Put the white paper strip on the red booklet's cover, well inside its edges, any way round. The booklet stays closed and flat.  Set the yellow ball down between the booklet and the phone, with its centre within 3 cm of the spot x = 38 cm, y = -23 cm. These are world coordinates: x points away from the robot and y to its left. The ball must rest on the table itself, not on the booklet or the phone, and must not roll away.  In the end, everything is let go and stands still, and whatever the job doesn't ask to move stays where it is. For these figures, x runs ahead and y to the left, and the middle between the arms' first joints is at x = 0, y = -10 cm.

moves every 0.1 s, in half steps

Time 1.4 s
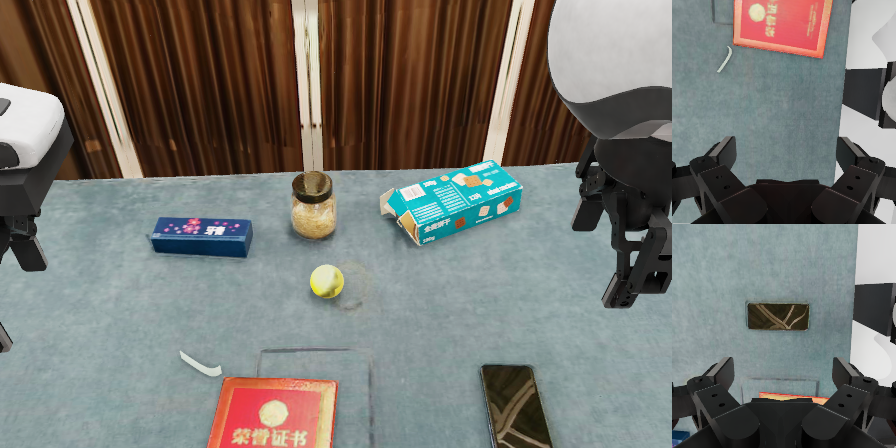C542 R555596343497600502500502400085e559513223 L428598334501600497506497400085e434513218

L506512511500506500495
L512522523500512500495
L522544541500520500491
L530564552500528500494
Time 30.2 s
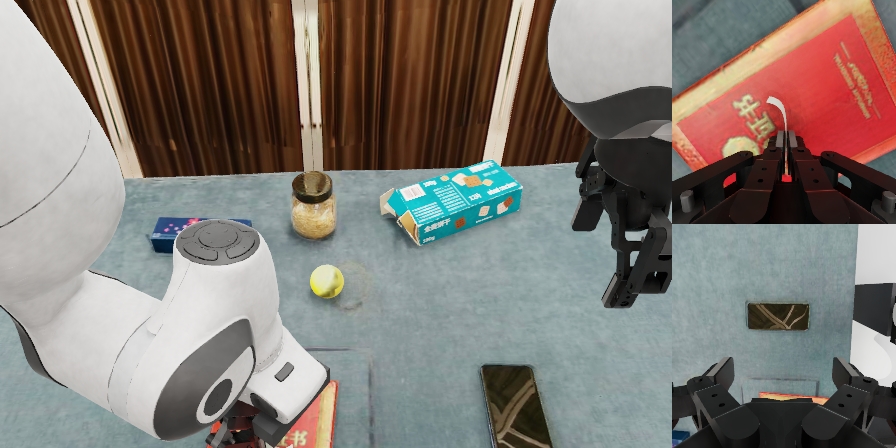C542 R555596343497600502500502400085e559513223 L472668340500600499441499419002e444512285

L504504510
L503502508
L504502507
L504502507
L504502507
L504502507
L504502507
L503502506
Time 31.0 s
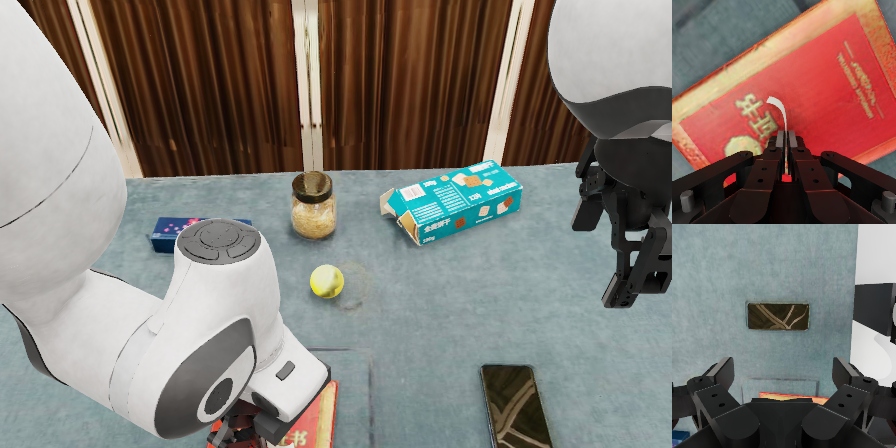C542 R555596343497600502500502400085e559513223 L472668340500600500441500419002e444512285

L503502503
L501502501
hold
hold
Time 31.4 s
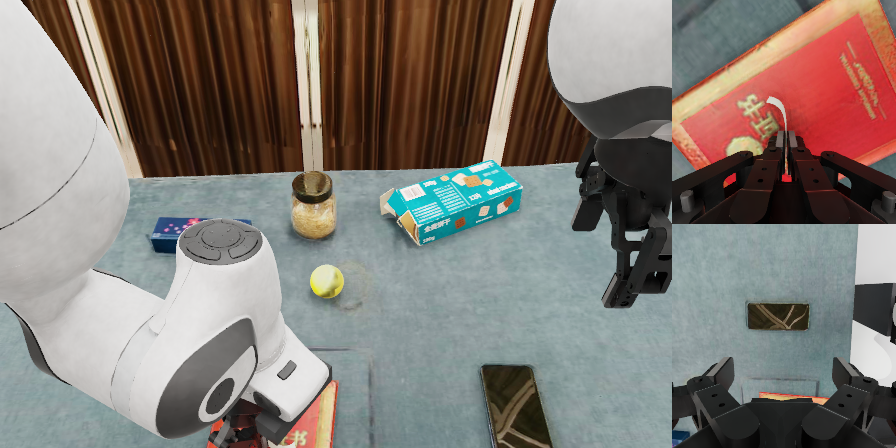C542 R555596343497600502500502400085e559513223 L473668341500600500441500419002e445512285

R489506511 L500500503500500500540
R478512523 L500500500500500500540
R457524541 L500500500500500500540
R438534560 L500500500500500500533
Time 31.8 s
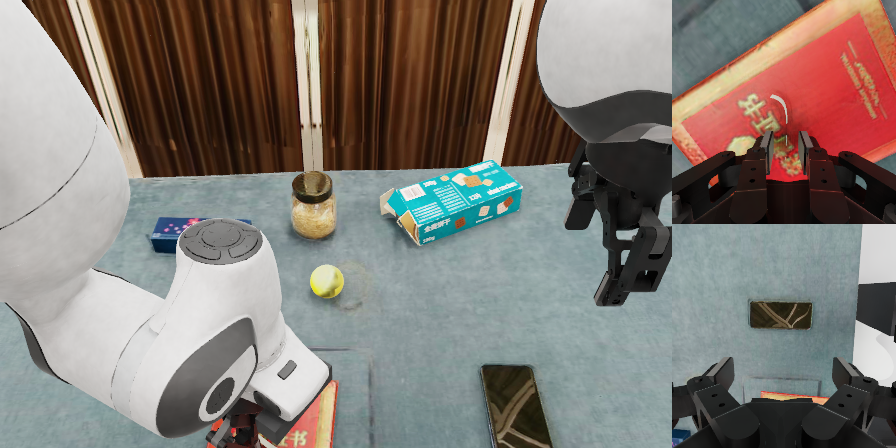C542 R552597345497600503500503400085e559512225 L473668341500600500441500419027e445512285

R436536563 L500498500500500500524
R431538570 L500490500500500500516
R431538576 L500482500500500500507
R427540580 L500474500
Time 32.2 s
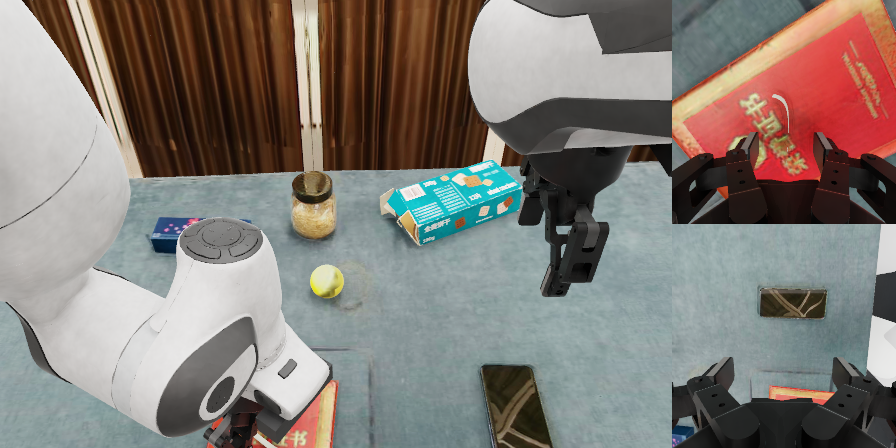C542 R544602353498600503501503400085e558508235 L473668341500600500441500419047e445512285

R444530563 L499474499
R443532564497504500500 L494454494
R440534567 L490436490
R430538574 L487420487
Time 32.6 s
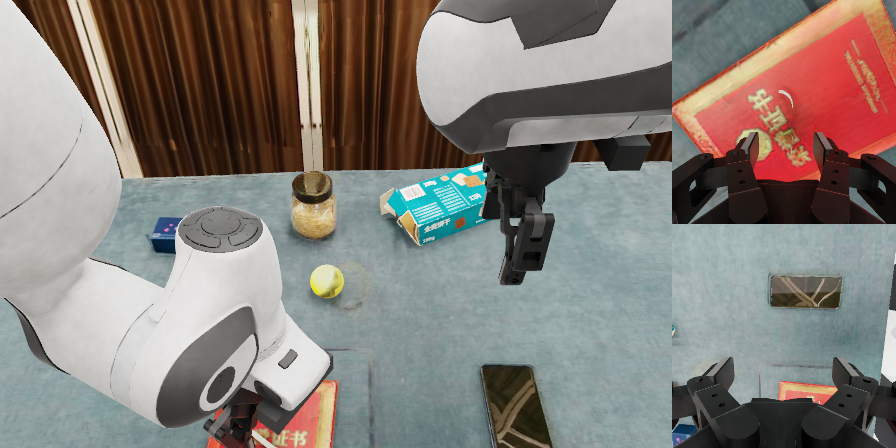C542 R538606359498600503501503400085e557506245 L473666342500600501442501419047e444511283

R443532561 L489432486
R441536563 L474422480
R441538566496502501500 L460418475
R434542573 L449406472
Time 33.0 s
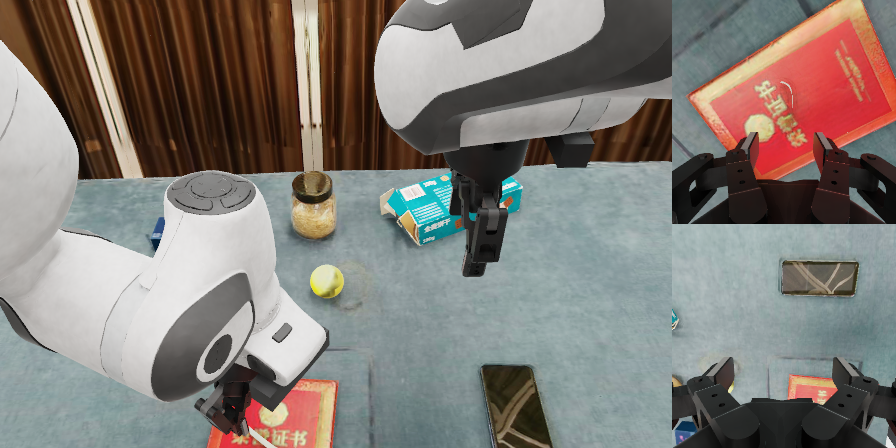C542 R531611366499600502501502400085e555505255 L472656343499600501442501418047e441508274

R443536561 L453420474
R441540566 L442422471
R440544567 L432428467
R436548574 L420428464
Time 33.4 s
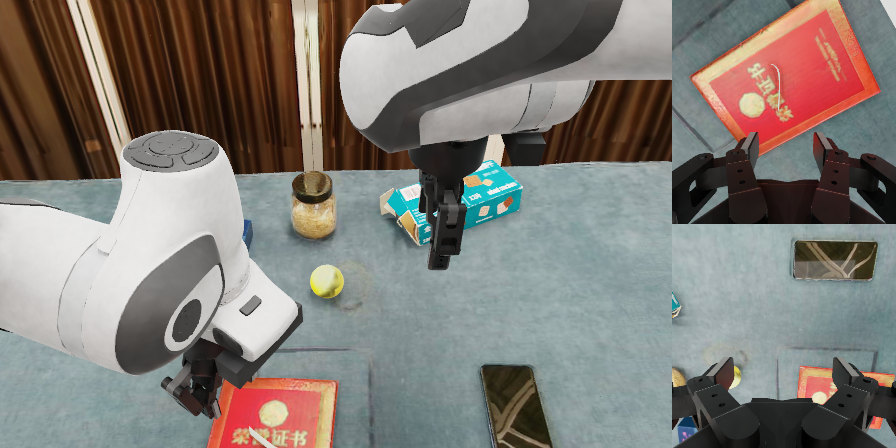C542 R522616374498600501501501400085e553506268 L464645343498600501442500418047e436505260

R447540563 L435442467
R445546564 L437448467496504496500
R444550568 L439456465496504496500
R437554576 L435460464496504496500
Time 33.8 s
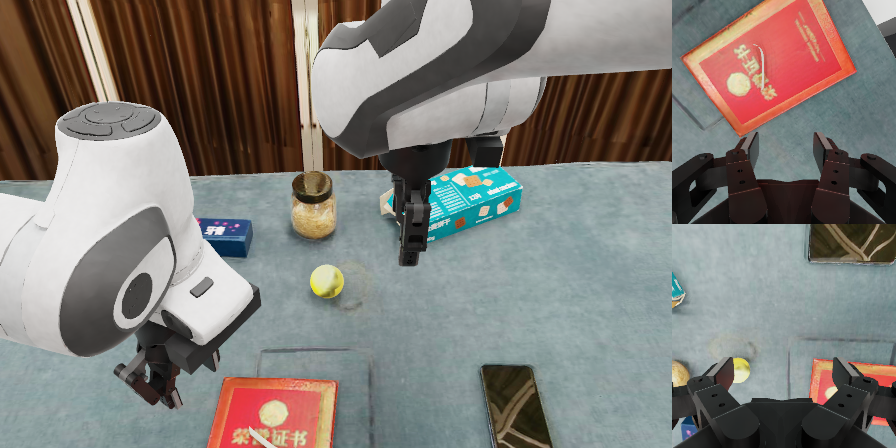C542 R515622380498600501501501400085e551507278 L455638342499600501442500418047e433505250

R450544560 L450470468
R447550563 L459474468
R445554564500502497500 L467480471
R438560571 L467482471
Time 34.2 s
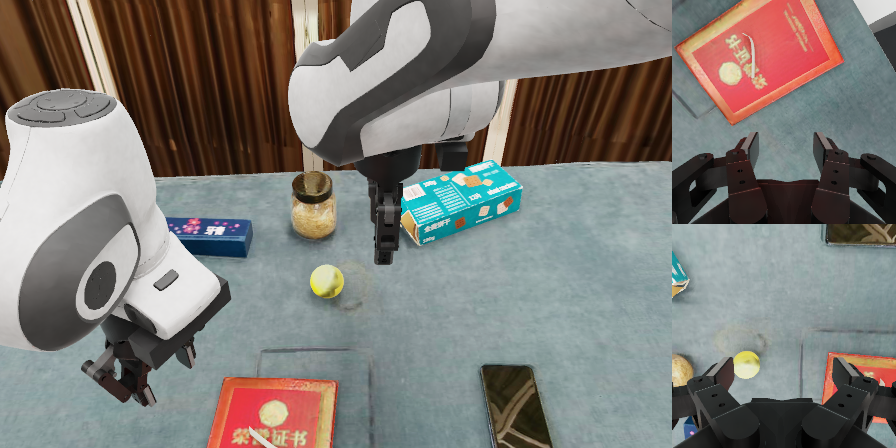C542 R509628387498600500501500400085e549511288 L450635341500600501443501418047e431505245

R448550558 L473486473
R447556560 L480490475
R448562561 L484492476
R445568567 L487494476
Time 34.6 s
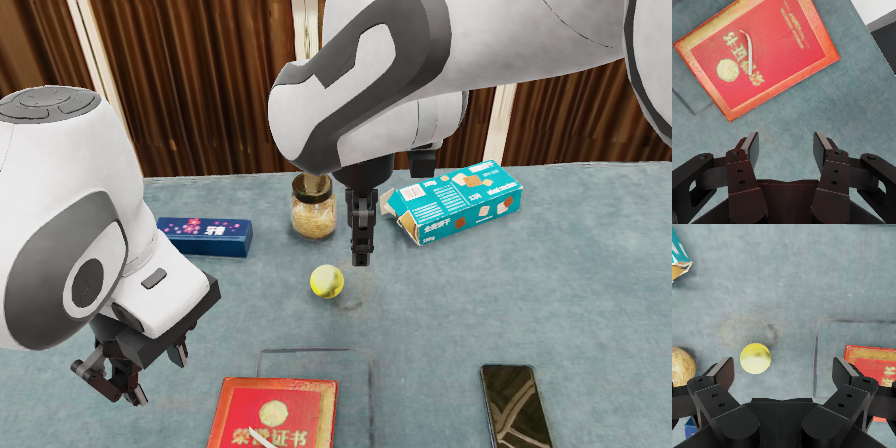C542 R503636393499600500501500400085e546516298 L449634340500600501443501418047e431505243

R444574566 L488494477
R448574561 L488494477
R457568556 L488494477
R468552547 L488494477
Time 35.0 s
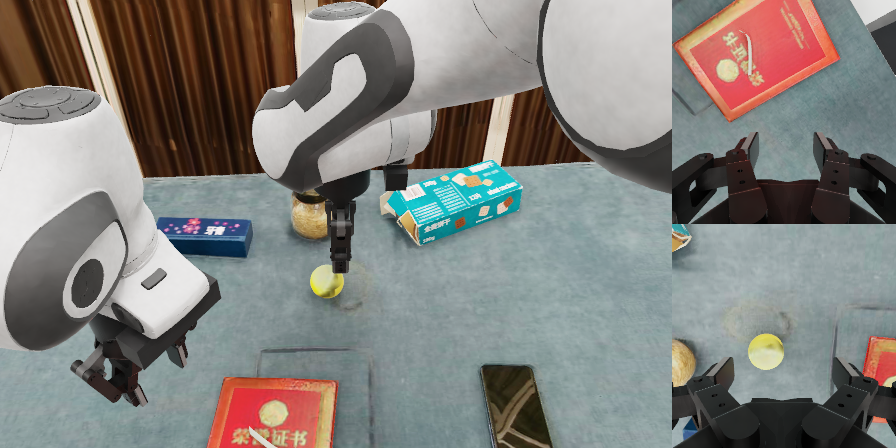C542 R496645398498600499501499400085e543522307 L449634340500600501443501418047e431505243

R475544540 L488494477
R479536536503502497500 L490494482
R482532533 L494494486
R483530531 L500496492
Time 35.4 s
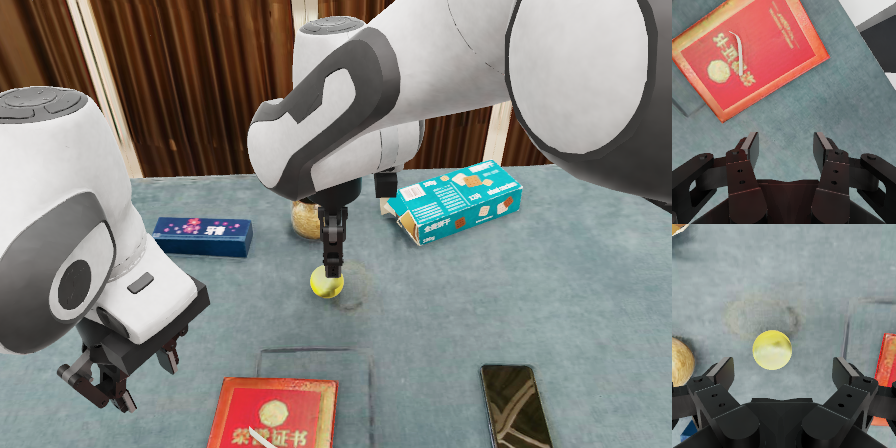C542 R494649400498600499501499400085e541526311 L447634338500600500441500419047e430506241

R485530530 L504498496
R488524527 L506500497
R489524526 L506502497
R489524526 L506502497
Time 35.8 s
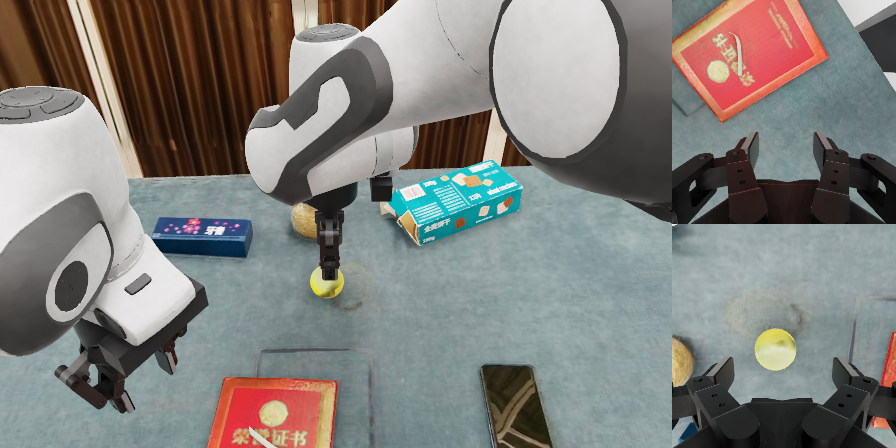C542 R493652402499600498501498400085e540528313 L446633337500600500441500419047e430506240

R489524526 L507502499
R490522524 L506502500
R490518521 L506500500
R492514520 L506500500
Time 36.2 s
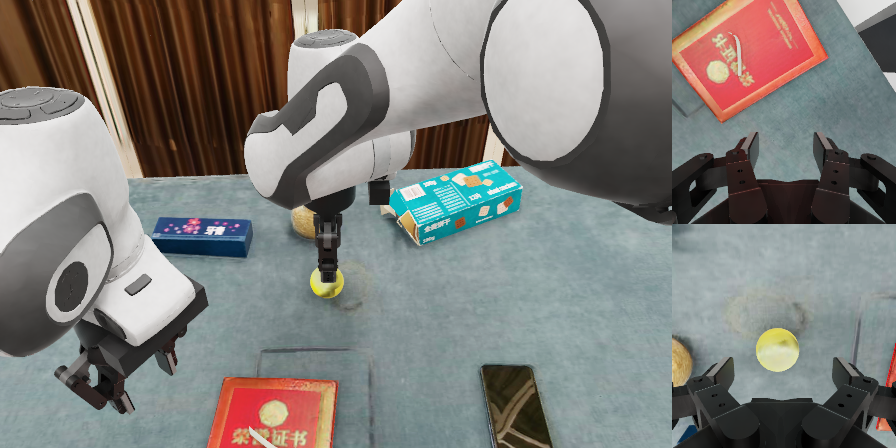C542 R493654402499600498501498400085e540529314 L446633337500600500441500419047e430506240

R493510518 L506500500
R495508520 L506500500
R495508520 L506502500
R496508518 L506500500
R494508517 L506500500
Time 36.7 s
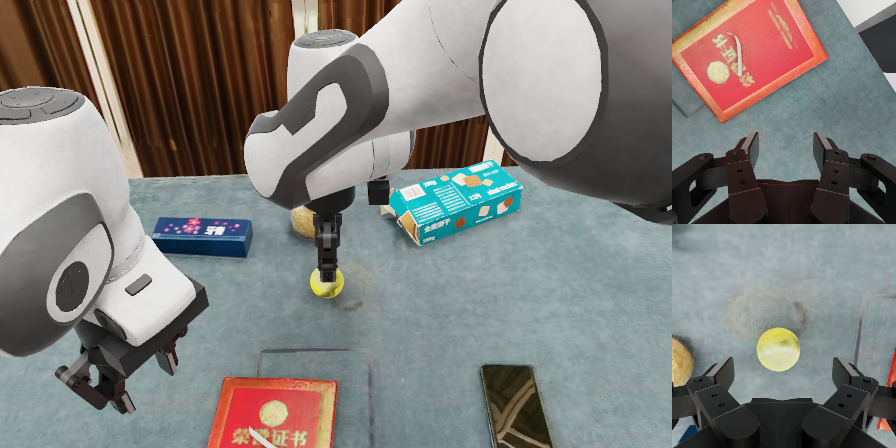C542 R493654402499600498501498400085e540529314 L447633337500600500441500419047e430506240

R494510517 L506502500
R494510517 L504500499
R494510517 L503500500
R494508517 L503500500
R494508517
R494508514 L506500500
R496508513 L506500500
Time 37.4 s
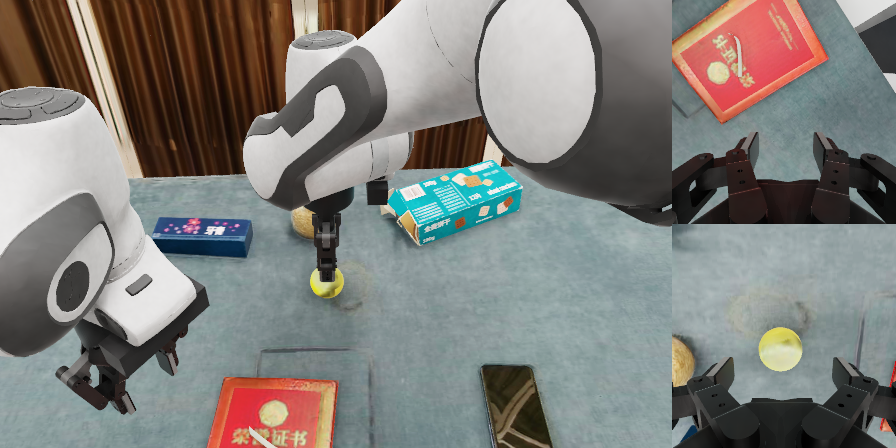C542 R492654403499600499501499400085e540529314 L447633337500600500441500419047e430506240

R496506513 L503500500
R497506511
R497504509
R497502506
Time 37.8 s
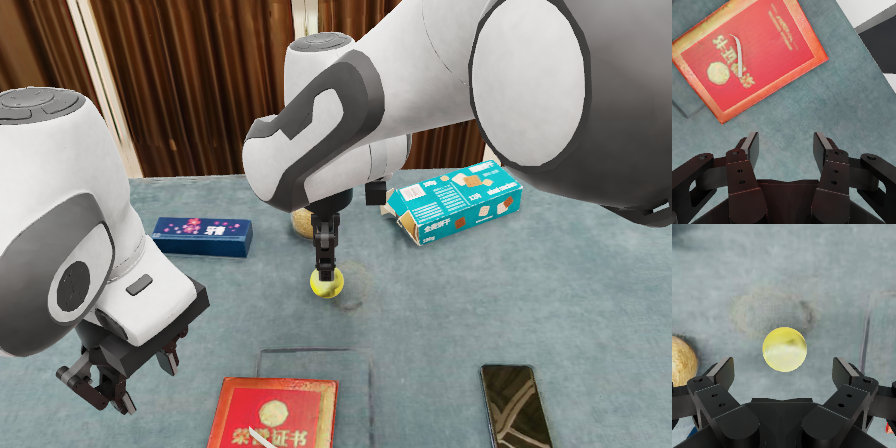C542 R492655404499600500500500400085e539530315 L447633337500600500441500419047e430506240

R499500504
hold
hold
R497520500
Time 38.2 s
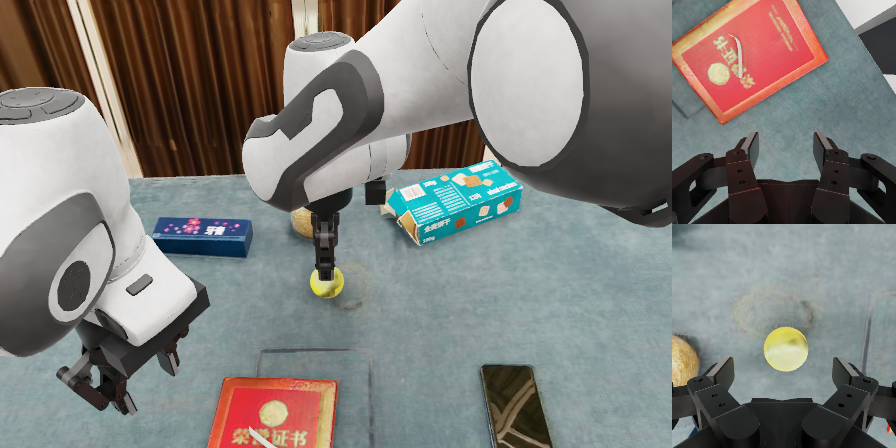C542 R492655404499600500500500400085e539530315 L447633337500600500441500419047e430506240

R494538497
R494558497
R494568497
R496564499
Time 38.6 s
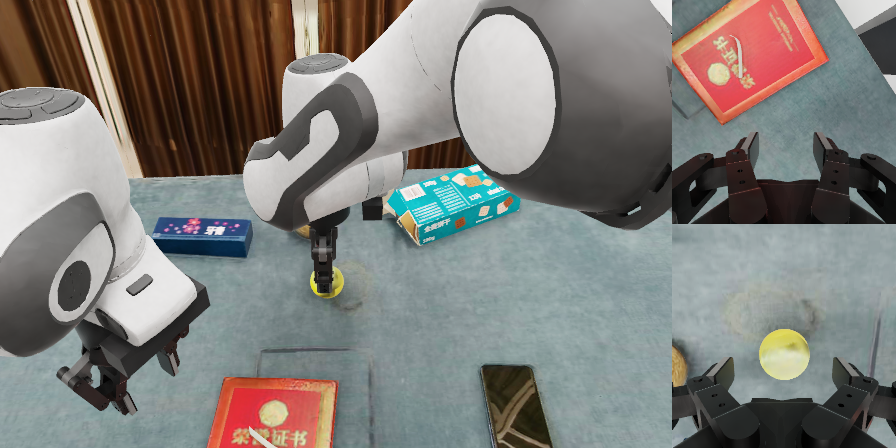C542 R491662404500600500500500400085e538533318 L447633337500600500441500419047e430506240

R497554500
R499536504
R499524504
R499512504500502500460
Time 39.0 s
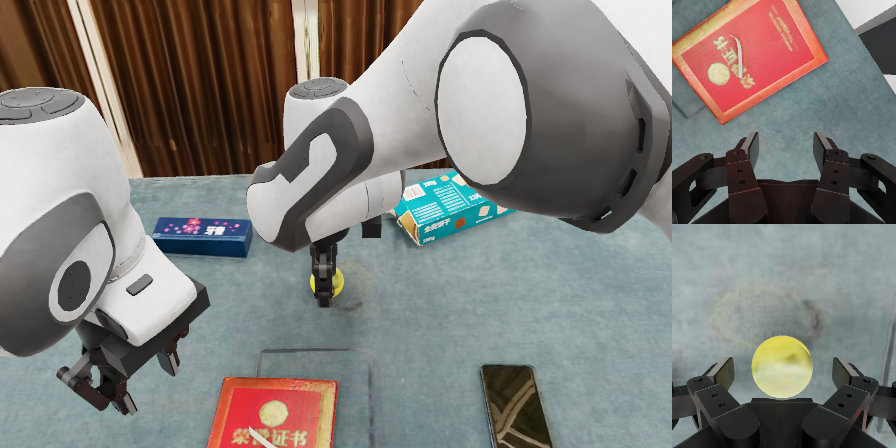C542 R491669403500600500500500400085e537537320 L447633337500600500441500419047e430506240

R499504504500502500460
R499500504500500500460
R500500503500500500460
R500500500500500500460
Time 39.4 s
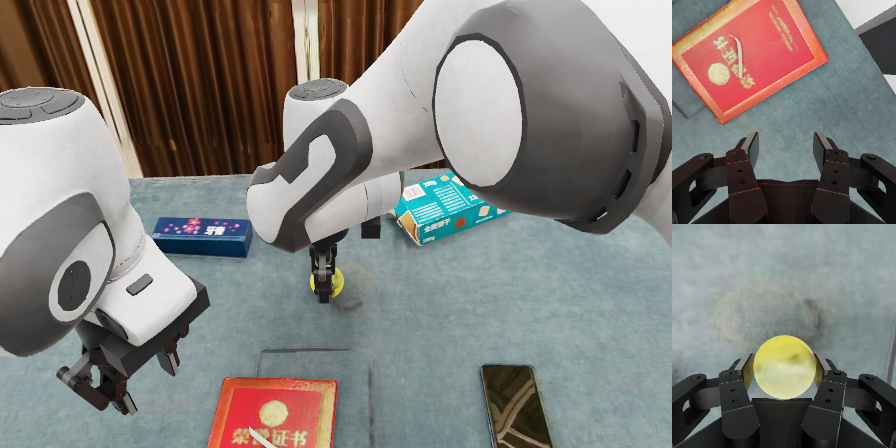C542 R491669404500600500500500400049e536537320 L447633337500600500441500419047e430506240

R500500500500500500460
R501490499500500500460
R501478499500500500460
R501458499500500500460
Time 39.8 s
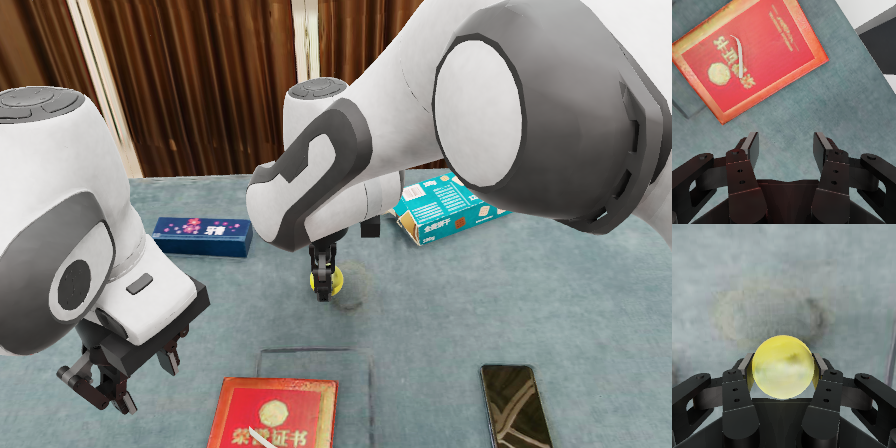C542 R491669405499600501500501400047e536537320 L447633337500600500441500419047e430506240

R503438497
R504432493
R504434487
R506448483
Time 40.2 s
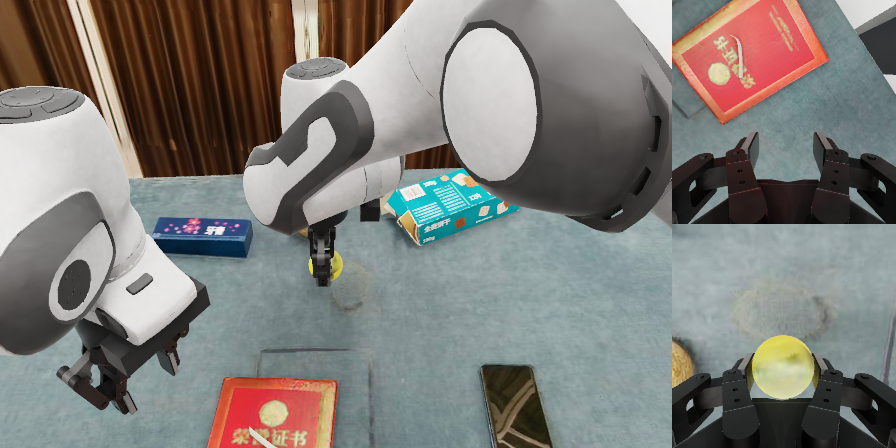C542 R491662407500600502500502400047e537535319 L447633337500600500441500419047e430506240

R504462479
R503474477
R503482477
R503484477
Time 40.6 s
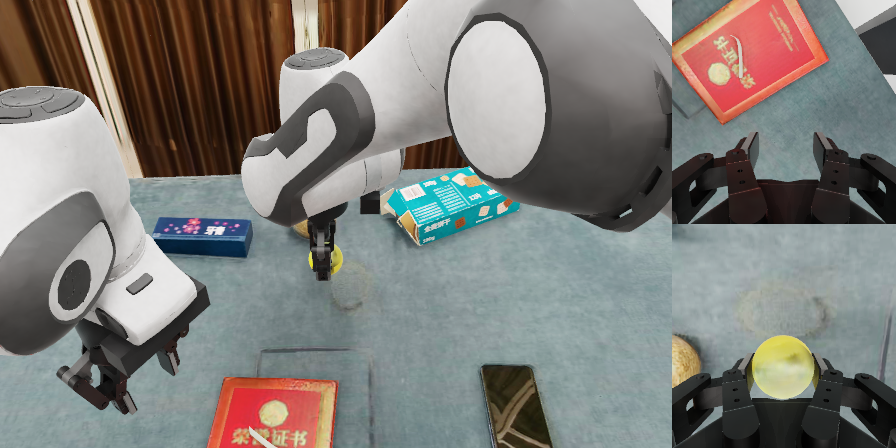C542 R491660407500600503500503400047e537534318 L447633337500600500441500419047e430506240

R503484477
R503484477
R503484477
R501486479
R501488482
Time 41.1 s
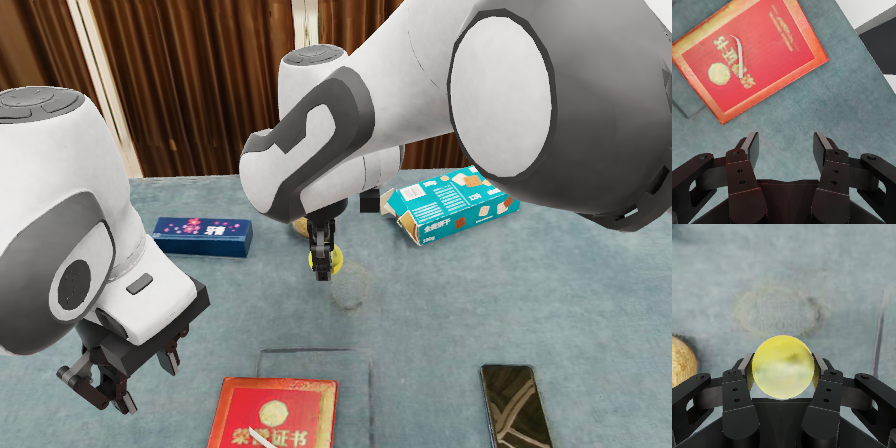C542 R491659405500600501499501400047e537533317 L447633337500600500441500419047e430506240

R503494486
R504498490
R503500491
R503500494
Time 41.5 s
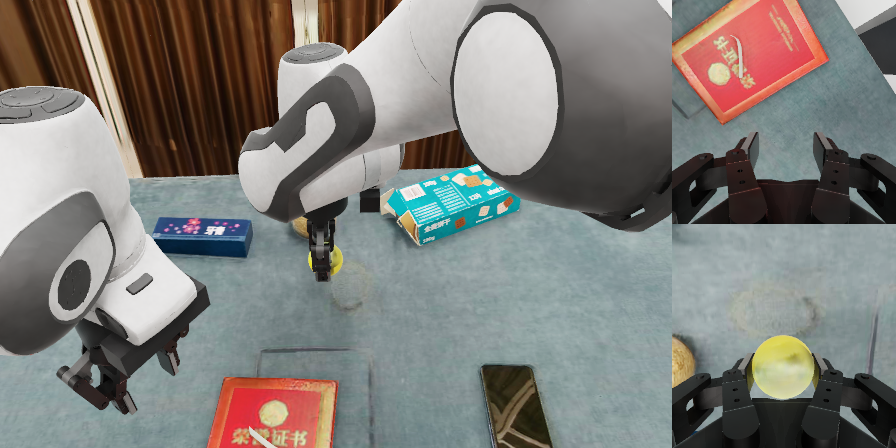C542 R491658405500600501499501400047e537532316 L447633337500600500441500419047e430506240

R503500494
hold
hold
hold
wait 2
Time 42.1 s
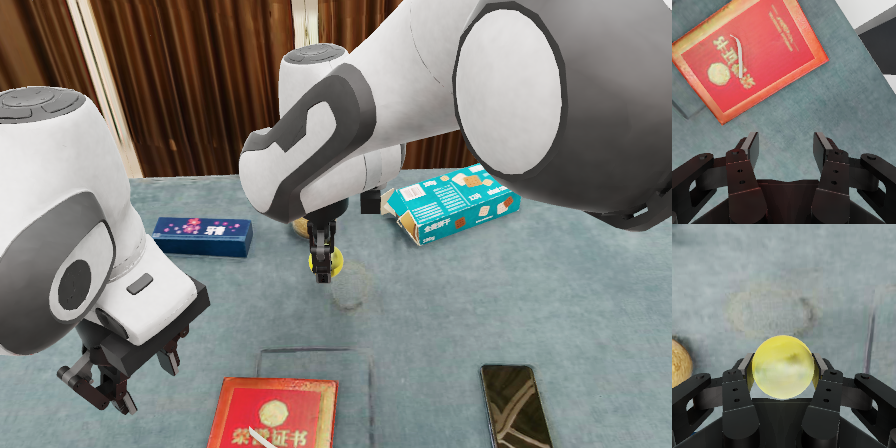C542 R491658404500600500499500400047e538532316 L447633337500600500441500419047e430506240

hold
hold
hold
hold
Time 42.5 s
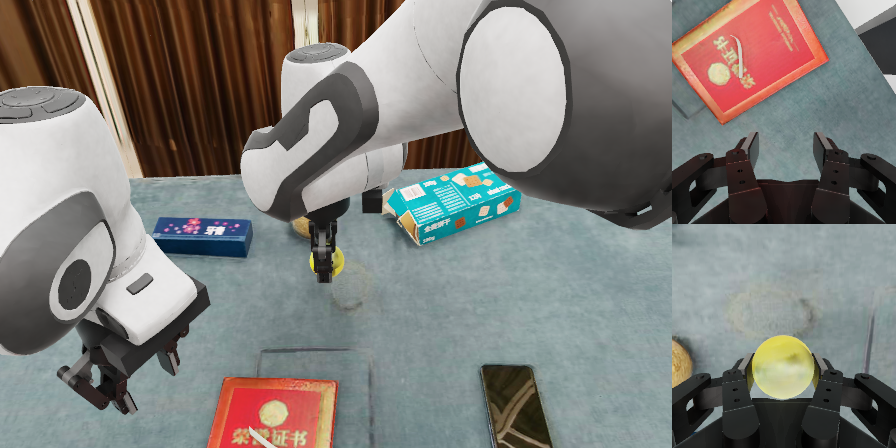C542 R491658404500600500499500400047e538531316 L447633337500600500441500419047e430506240

hold
hold
R507498487
R517494472
R532490447
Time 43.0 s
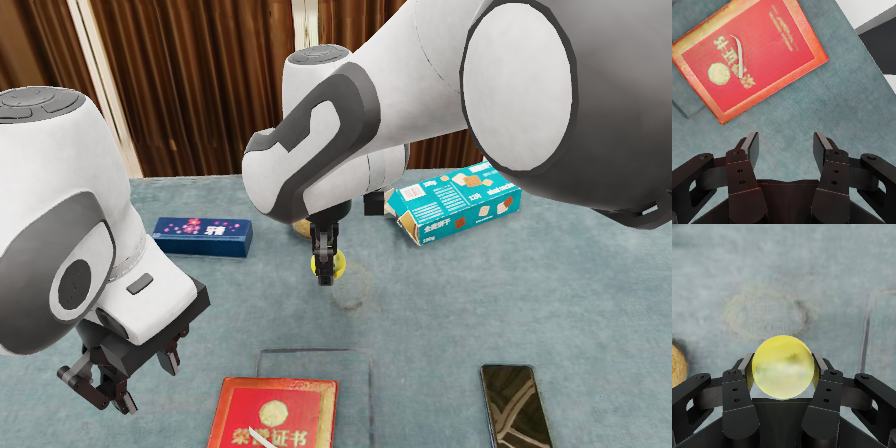C542 R492658402500600499500499400047e539530315 L447633337500600500441500419047e430506240

R543488430
R543486430
R547486423
R549488419
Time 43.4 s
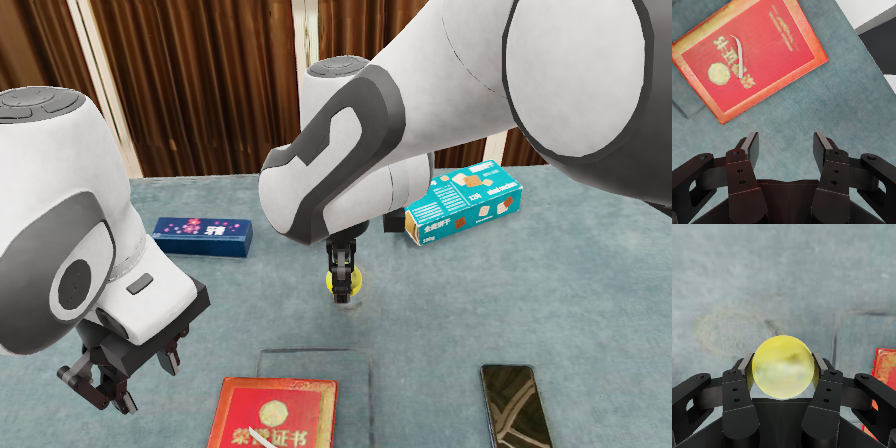C542 R498657392500600499500499400047e541524309 L447633337500600500441500419047e430506240

R552488413
R539490435
R539492435
R540494433
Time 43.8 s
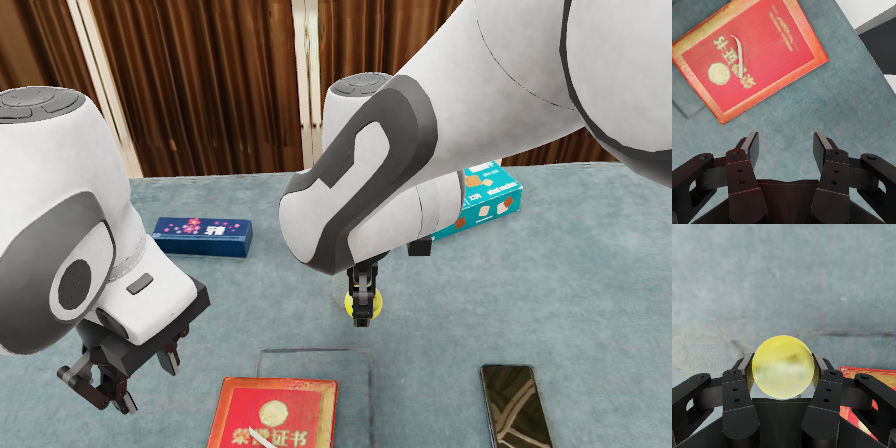C542 R505656381500600499500499400047e544518302 L447633337500600500441500419047e430506240

R546496425
R536496443
R538498439
R540500436
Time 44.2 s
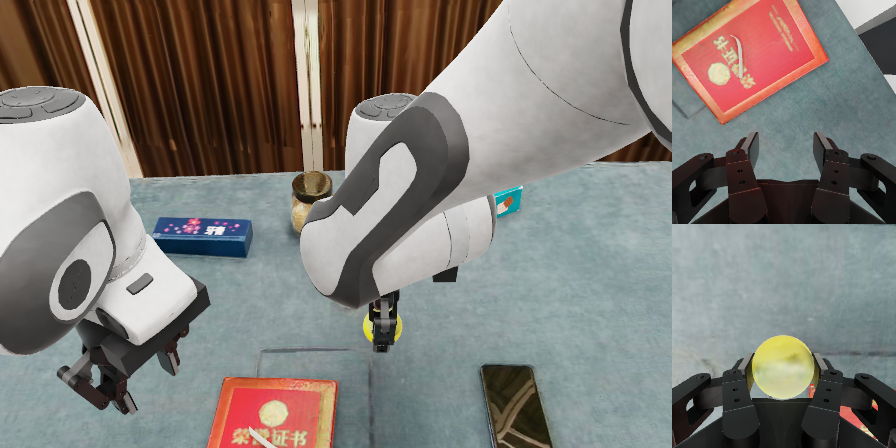C542 R511657371500600499500499400047e546515296 L447633337500600500441500419047e430506240

R545504426
R535502445
R535508445
R536514443
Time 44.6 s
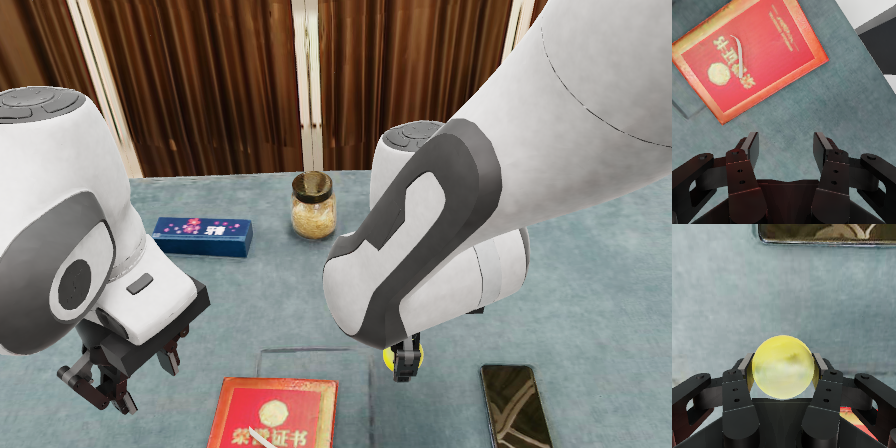C542 R517659362500600499500499400047e548512291 L447633337500600500441500419047e430506240

R532516447
R528526454
R521532467
R513534484
